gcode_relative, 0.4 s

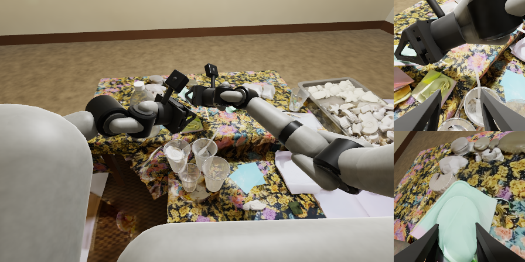R 664 55 193, 65 63 -43, 41 -76 -50, 37. L 493 65 259, 60 -63 -50, -74 -68 -3, 42. Base. Camera 64 57 631, 69 -3 -72, -3 -100 1

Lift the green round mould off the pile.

T1 G91 G1 X-16.5 Y-34.1 Z10.6 A-2.2 B-14.3 C6.6 S30.2
T2 G91 G1 X-0.2 Y-0.2 Z1.2 A-12.1 B10.2 C0.7 S42.2
